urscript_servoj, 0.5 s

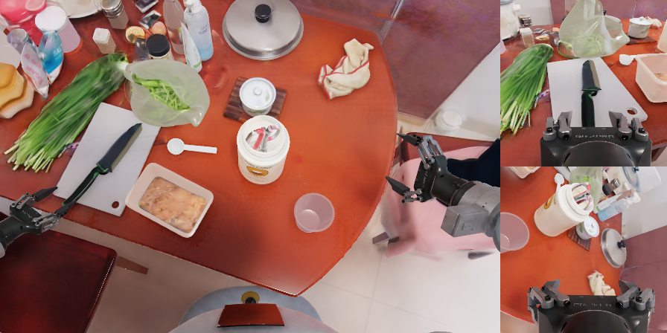R joints -122 32 78 134 -2 -5 -44, 380 -294 275, 68 39 -62, 70 -9 71, 94. L joints 108 -43 -60 -85 -30 0 53, 372 460 70, 68 -49 -54, -59 -81 0, 61. Camera 96 0 1020, 34 -1 -94, -2 -100 0
servoj([-2.1301, 0.5517, 1.3635, 2.3448, -0.0385, -0.0818, -0.7724]) # right
rq_move(20) # right
servoj([1.8925, -0.7476, -1.0424, -1.4811, -0.5251, -0.0015, 0.9334]) # left
rq_move(102) # left

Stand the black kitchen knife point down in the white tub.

servoj([-2.1197, 0.6828, 1.4389, 2.2381, 0.1944, -0.1760, -0.8463]) # right
rq_move(4) # right
rq_move(104) # left
